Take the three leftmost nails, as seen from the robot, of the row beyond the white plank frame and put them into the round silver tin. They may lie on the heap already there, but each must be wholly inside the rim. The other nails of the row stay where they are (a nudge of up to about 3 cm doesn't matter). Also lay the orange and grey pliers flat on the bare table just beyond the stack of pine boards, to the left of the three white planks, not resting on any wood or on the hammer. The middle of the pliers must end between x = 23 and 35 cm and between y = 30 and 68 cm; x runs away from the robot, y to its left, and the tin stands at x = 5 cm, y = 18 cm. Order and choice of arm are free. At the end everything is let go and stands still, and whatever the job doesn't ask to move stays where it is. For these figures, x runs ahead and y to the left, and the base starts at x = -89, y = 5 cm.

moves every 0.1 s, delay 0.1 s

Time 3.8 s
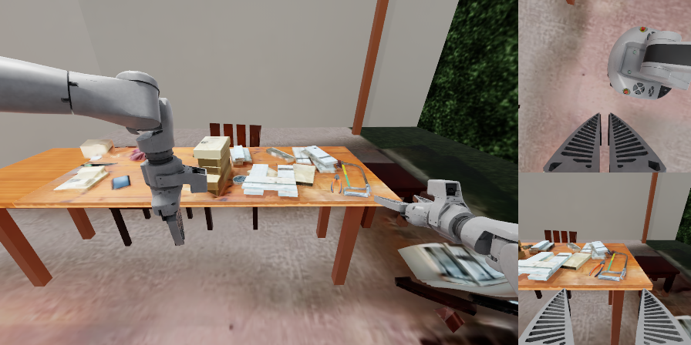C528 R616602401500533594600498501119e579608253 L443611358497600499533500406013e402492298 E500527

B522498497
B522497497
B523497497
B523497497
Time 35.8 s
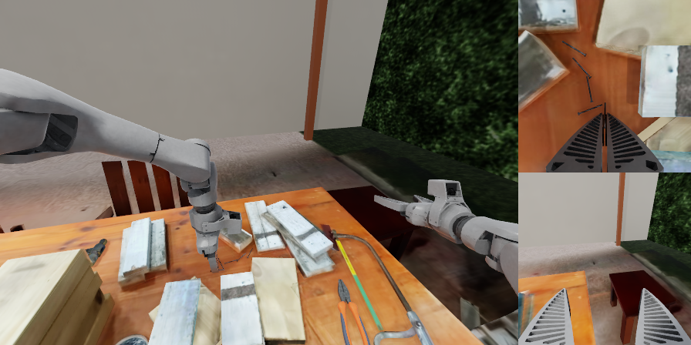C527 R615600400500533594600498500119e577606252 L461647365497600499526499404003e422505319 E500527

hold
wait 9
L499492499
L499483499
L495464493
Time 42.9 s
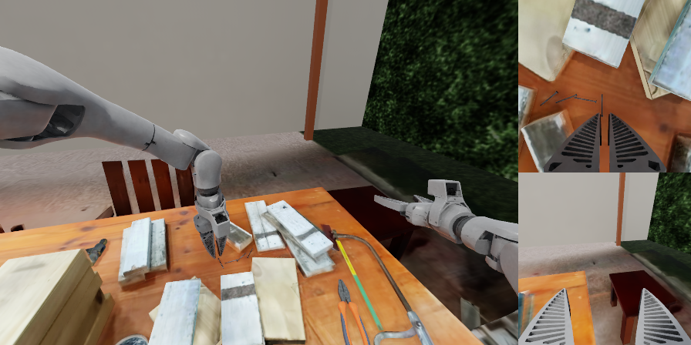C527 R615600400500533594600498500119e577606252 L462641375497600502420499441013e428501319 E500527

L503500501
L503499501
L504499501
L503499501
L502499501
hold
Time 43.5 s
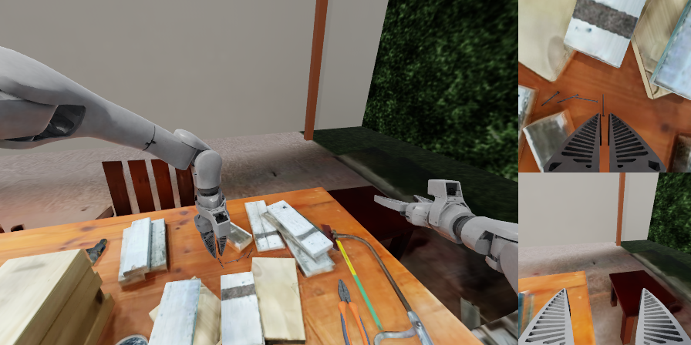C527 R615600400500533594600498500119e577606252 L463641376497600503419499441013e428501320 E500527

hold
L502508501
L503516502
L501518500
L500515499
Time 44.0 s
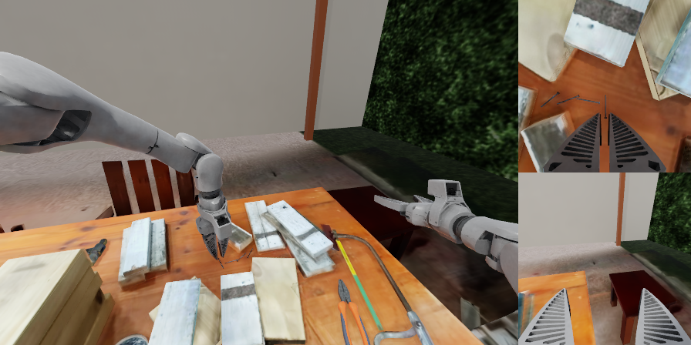C527 R615600400500533594600498500119e577606252 L464644376498600503419500441013e429503320 E500527

L499510500
L498507500
L498503500500500500487
L498502500500500500487
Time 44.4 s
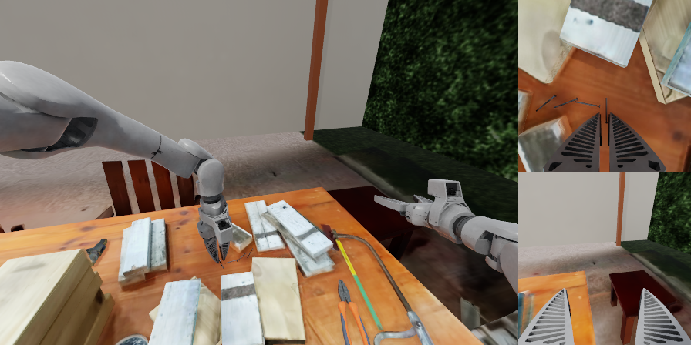C527 R615600400500533594600498500119e577606252 L464647376498600502419500441008e430505321 E500527

L497501500
L497500500
L497500500
L498501500
L498501500
L498500500
L498501499
L498501499
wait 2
L499492499
L499484499
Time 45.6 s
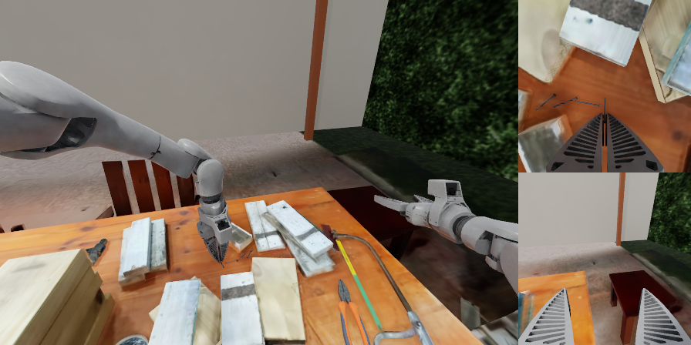C527 R615600400500533594600498500119e577606252 L464647376498600502419500441004e429504320 E500527

L497468496500497501496
L495456492500495501496
L487455482501488502496
L480460472501483502496
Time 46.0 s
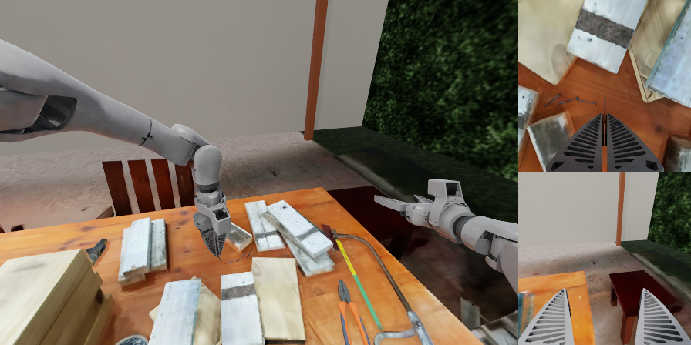C527 R615600400500533594600498500119e577606252 L462635372497600501422498437004e425497317 E500527

L476468465500479503496
L474474462501477503496
L473481459501477504496e471480469
L474484458501476504496
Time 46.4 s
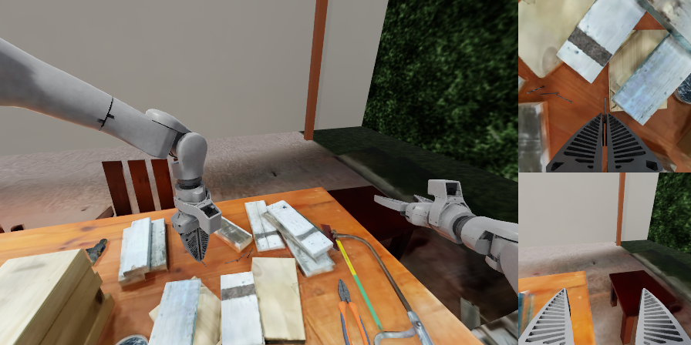C527 R615600400500533594600498500119e577606252 L452625356492600499443495418004e415485306 E500527

L473489456501476504496
L474491457502476504496
L474494458503476504496
L473496458503477504496
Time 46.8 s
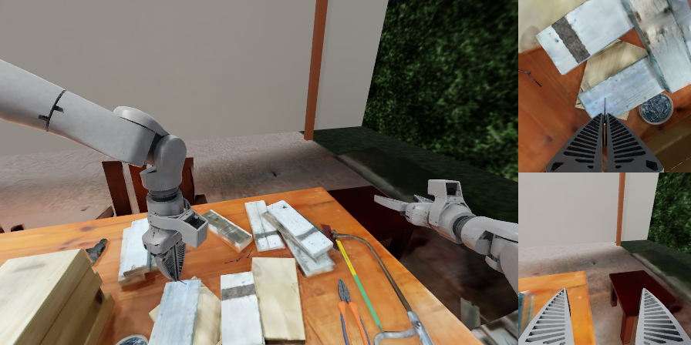C527 R615600400500533594600498500119e577606252 L441622338487599497474493404004e405481295 E500527

L473500456502477504496
L473502456502476504496
L473508456503476505496
L473513456503477505496
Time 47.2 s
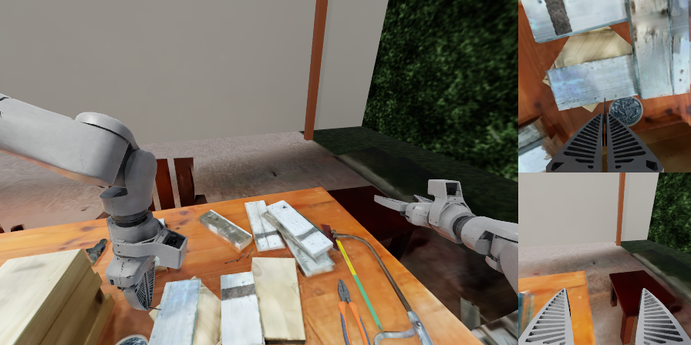C527 R615600400500533594600498500119e577606252 L430623320483598495507496400004e395485287 E500527

L475524456501480504496
L479531459501482503496
L484531474501488503496e499513507
L488531485501492503496e501514513
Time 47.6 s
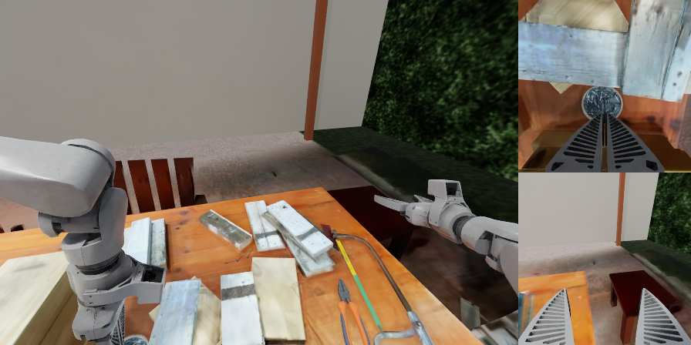C527 R615600400500533594600498500119e577606252 L421632305479598493532500405004e387495283 E500527

L495525492500496501496
L499518493
L500508497e507496509
L500503498e506493506
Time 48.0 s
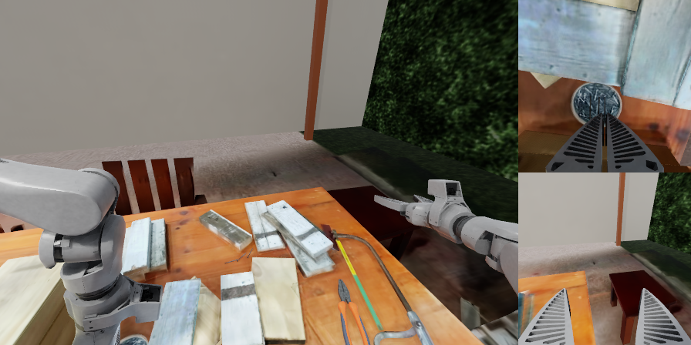C527 R615600400500533594600498500119e577606252 L419641301478597492538501407004e388499287 E500527

L500498503
hold
hold
hold
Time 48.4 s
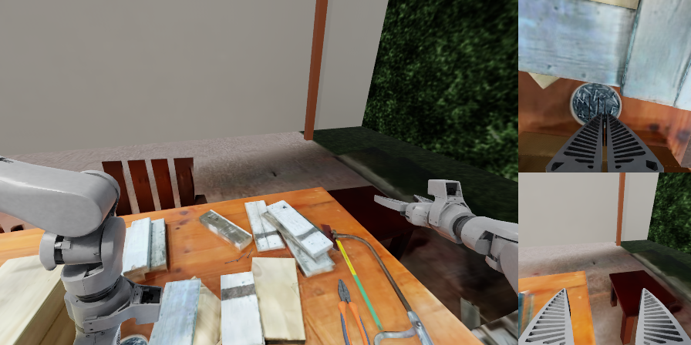C527 R615600400500533594600498500119e577606252 L419641302478597493537501407004e389497288 E500527

hold
hold
L500500500500500500514
L500500500500500500510
L500500500500500500508
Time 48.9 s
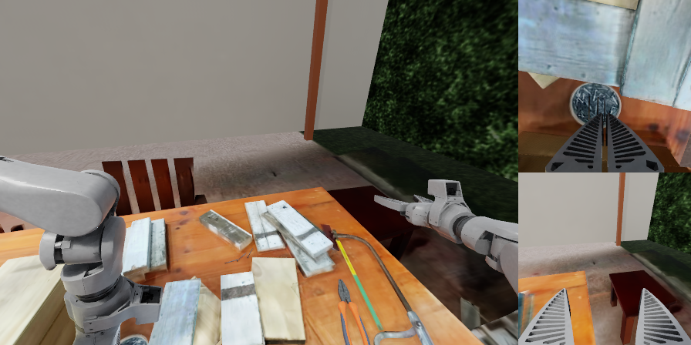C527 R615600400500533594600498500119e577606252 L419641302478597492537501407009e389497288 E500527

hold
hold
hold
L500492500
L500483500
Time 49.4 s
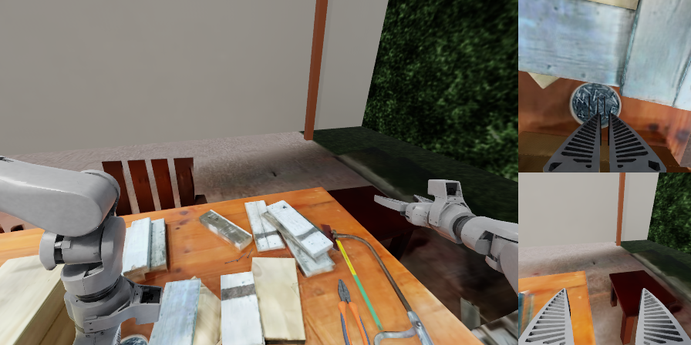C527 R615600400500533594600498500119e577606252 L419641302478597493537501407013e390496287 E500527

L506469501499503500500e511468492
L512458503499505500500e518456492
L528458512500512499500
L540465513499518497500
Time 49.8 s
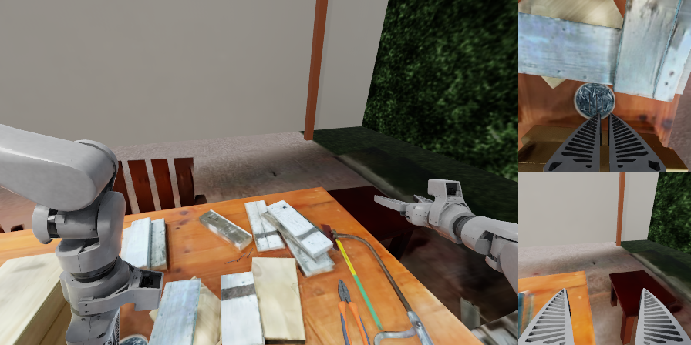C527 R615600400500533594600498500119e577606252 L424628303479597492533500405013e394485286 E500527

L546476508496521497506
L549482509497521498506e552465518
L551489508497522498510e554470519
L551491509497523498507
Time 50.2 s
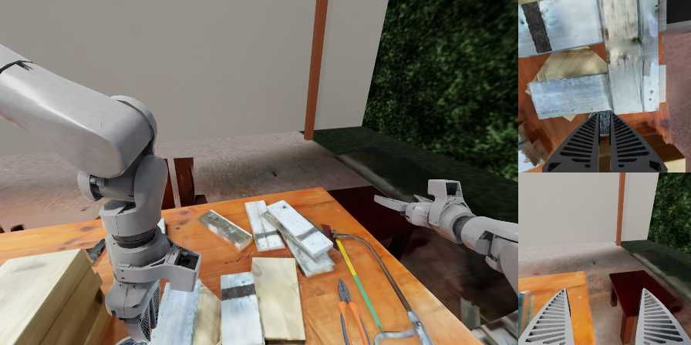C527 R615600400500533594600498500119e577606252 L444618308482598495505496400019e409472290 E500527

L551493510497523498510
L551495509496522498507
L552497508496522498510
L552498508497522497507e530504517
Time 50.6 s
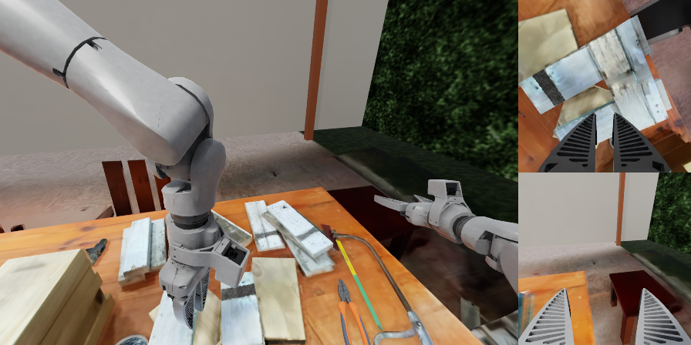C527 R615600400500533594600498500119e577606252 L466614313484599497473493404030e426467296 E500527

L552499508498523497510e528507517
L552500508497522498507
L553501508497522498510
L554501509498523498507
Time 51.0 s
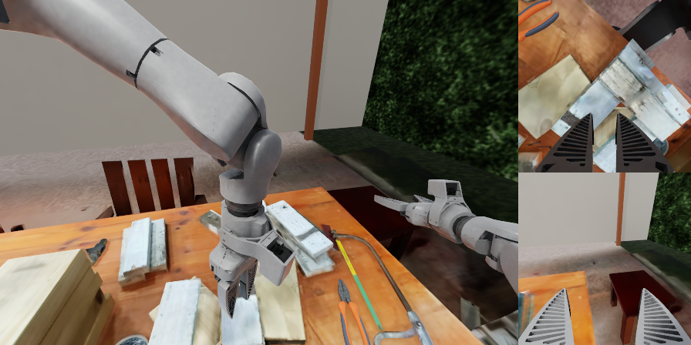C527 R615600400500533594600498500119e577606252 L488613318488599499444492417042e439469302 E500527

L554502508498523498509
L554504508498523498507e529519516
L554505508498523498510e528522517
L553508506498522498507
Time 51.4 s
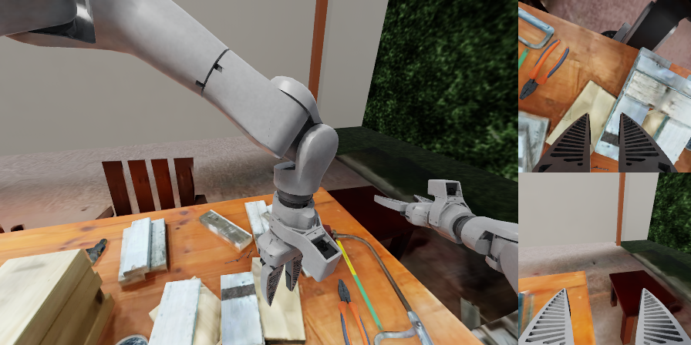C527 R615600400500533594600498500119e577606252 L511612323491600502420494440053e452473306 E500527

L553509507498522498510
L553510507498522498507
L553514507499523498510
L553517507499523498507
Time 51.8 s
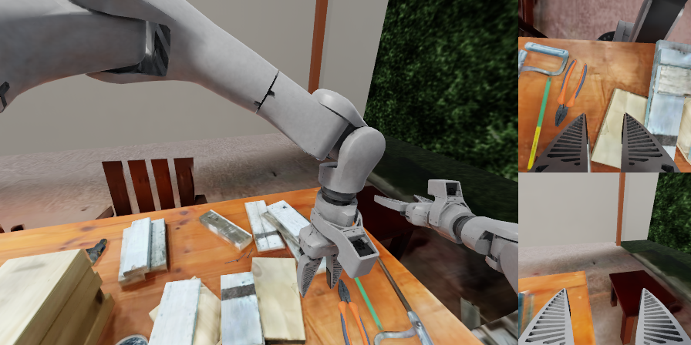C527 R615600400500533594600498500119e577606252 L533615328495600503406496467064e466482310 E500527

L550522505499521498500
L546526505499519499500
L533530501499514500500
L523533499499510500500
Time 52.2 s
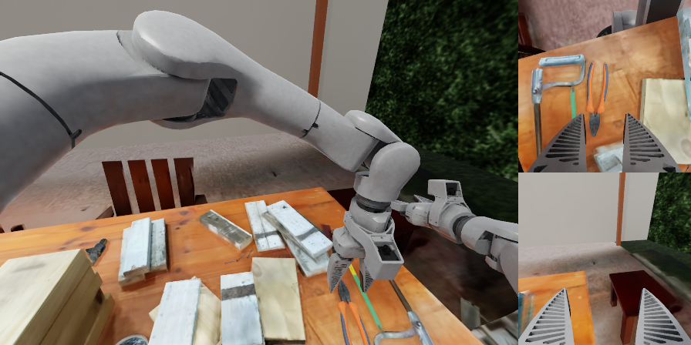C527 R615600400500533594600498500119e577606252 L552623332499600504400499494068e480495311 E500527

L511526498500506500500
L505518497
L501509498
L500504500
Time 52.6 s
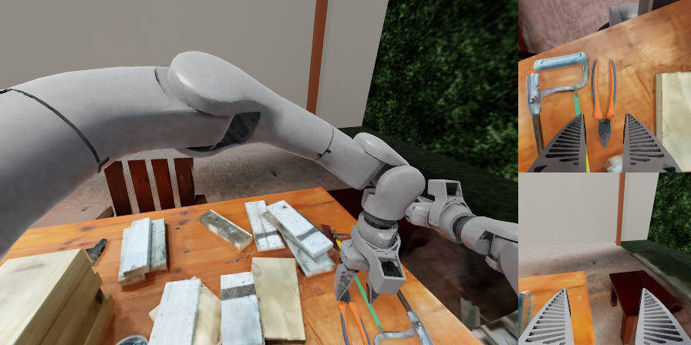C527 R615600400500533594600498500119e577606252 L557632331499600504400499501068e486503311 E500527

L500502501
hold
hold
hold
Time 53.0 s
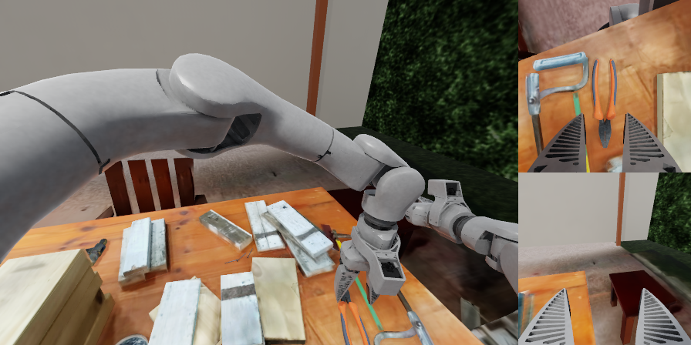C527 R615600400500533594600498500119e577606252 L557632331499600504400499501068e486503311 E500527

hold
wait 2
L500504502
L500509503
L501519504499499499500
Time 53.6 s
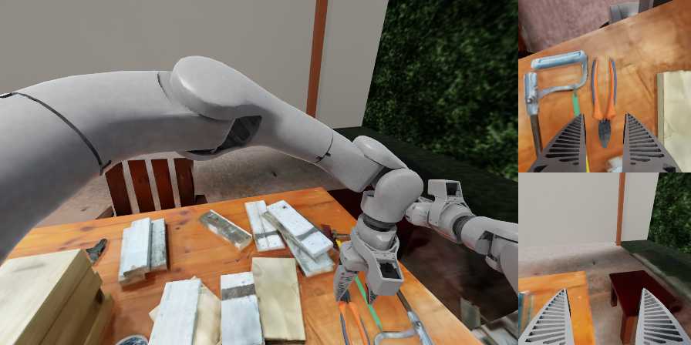C527 R615600400500533594600498500119e577606252 L557633332499600504400499502068e486505311 E500527

L501527504
L500528501
L501524498e501523505
L501516498e498519505
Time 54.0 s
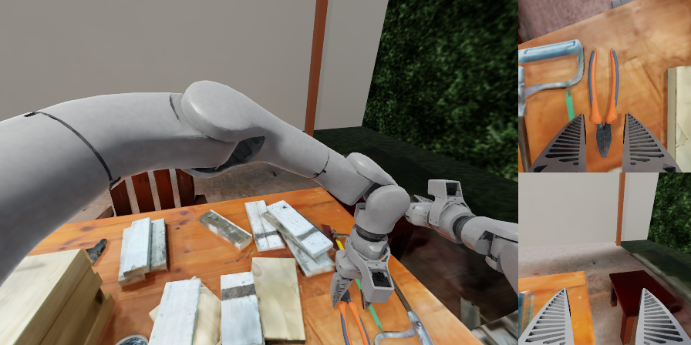C527 R615600400500533594600498500119e577606252 L557643334500600504400500501068e488511312 E500527

L499512497
L499505500500498501460
L499501501500498501460
L499500501500499500460
